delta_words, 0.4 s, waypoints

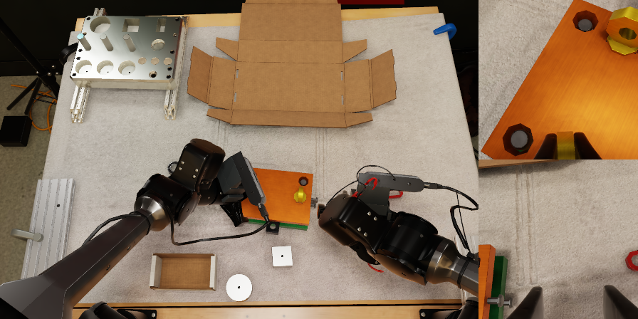R 165 732 212, 8 77 63, 99 0 -13, 35. L -26 774 250, 60 76 24, 37 0 -93, 9. Camera 853, -6 93 37, 100 7 0

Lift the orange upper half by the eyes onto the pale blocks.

R left 97 down 4 tipaway 0 close 1 L right 1 cw 30 close 9
